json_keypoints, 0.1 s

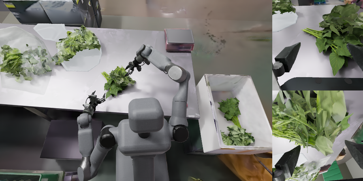R 582 115 166, -11 64 -76, -98 6 20, 87. L 416 336 132, 92 -25 -30, -27 -96 -2, 88. Camera -182 50 1251, 47 -2 -88, -5 -100 -1
{"right": {"points": [595.2, 38.0, 257.5, 634.2, 111.5, 155.8, 529.7, 118.4, 176.9]}, "left": {"points": [305.0, 365.9, 167.4, 401.2, 283.8, 130.9, 430.0, 387.7, 132.7]}}

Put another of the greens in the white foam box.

{"right": {"points": [580.8, 50.9, 234.9, 618.3, 124.0, 132.2, 513.1, 130.1, 154.7]}, "left": {"points": [305.0, 365.6, 167.2, 401.1, 283.4, 130.8, 430.0, 387.6, 132.5]}}
